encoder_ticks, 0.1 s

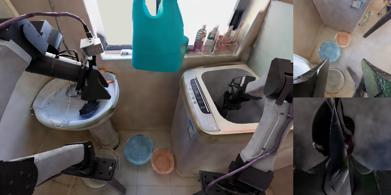R joints -19 127 71 -2 -8 -10, 440 -407 407, 52 -5 -85, -12 -99 -2, 27. L joints 13 59 77 -89 54 65, 173 186 762, 36 -75 -56, -89 -46 4, 60. Camera -107 5 1034, 68 11 -73, 13 -99 -3
1831,3498,2853,2023,1962,1938,27,2196,2724,2927,1035,2664,2784,60

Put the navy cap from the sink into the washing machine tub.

1843,3566,2831,2093,1984,1907,0,2196,2724,2927,1035,2664,2784,60
